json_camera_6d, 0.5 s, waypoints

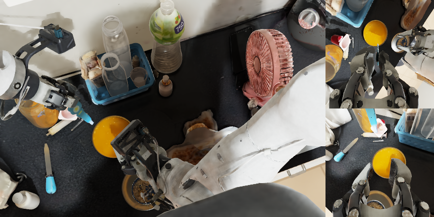R -94 79 803, -72 -37 59, 65 -66 38, 32. L -190 -17 734, 47 22 86, 76 40 -52, 6. Camera 896, 0 -33 -94
{"right": {"position": [-0.094, 0.079, 0.803], "rotation": [-0.253, -0.654, -0.713, 0.650, -0.660, 0.376], "gripper": 0.032}, "left": {"position": [-0.190, -0.017, 0.734], "rotation": [0.452, -0.892, -0.023, 0.758, 0.397, -0.517], "gripper": 0.006}}

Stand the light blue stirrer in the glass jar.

{"right": {"position": [-0.118, 0.097, 0.802], "rotation": [-0.254, -0.817, -0.517, 0.729, -0.513, 0.452], "gripper": 0.033}, "left": {"position": [-0.244, -0.034, 0.696], "rotation": [0.536, -0.842, -0.058, 0.793, 0.525, -0.309], "gripper": 0.000}}
